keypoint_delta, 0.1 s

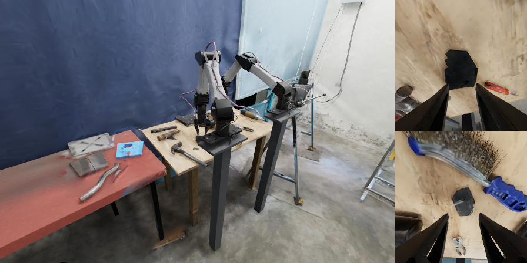R 202 592 1337, 1 100 -1, 74 0 67, 52. L 26 591 1005, 0 100 -1, 99 0 17, 45. Camera 646, 0 50 87, 100 0 0

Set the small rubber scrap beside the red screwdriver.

R501502500499501495505501503 L500500500505500500496500498
